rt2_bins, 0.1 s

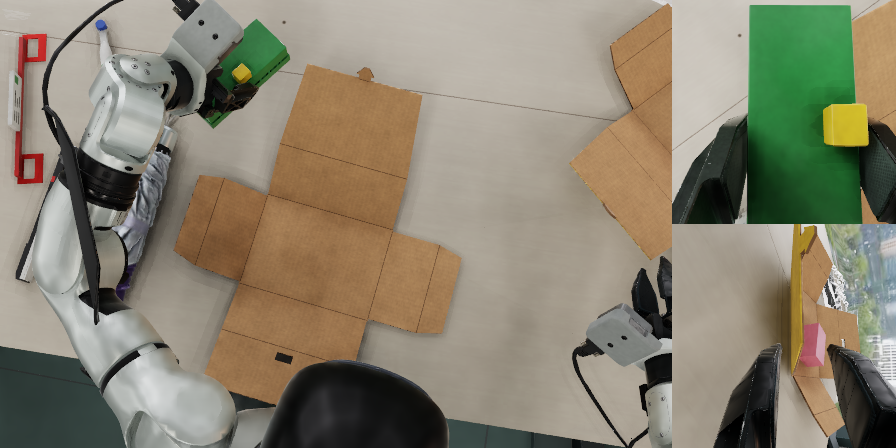R 311 -258 91, 91 23 -35, 41 -29 86, 28. L 369 245 123, 57 -30 -76, -45 -89 1, 52. Camera 77 26 922, 21 7 -98, 33 -95 0

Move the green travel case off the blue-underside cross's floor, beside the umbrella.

0 128 128 128 128 128 128 167 127 128 115 128 129 128 221
